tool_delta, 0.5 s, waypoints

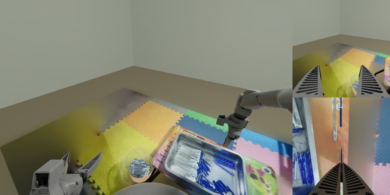R 519 648 511, 1 100 -1, 58 0 81, 2. L -247 445 300, -3 35 93, 100 1 3, 119. Base. Camera 677, 0 50 87, 100 -1 0

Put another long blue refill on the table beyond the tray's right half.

R499500507500500500498 B500500500
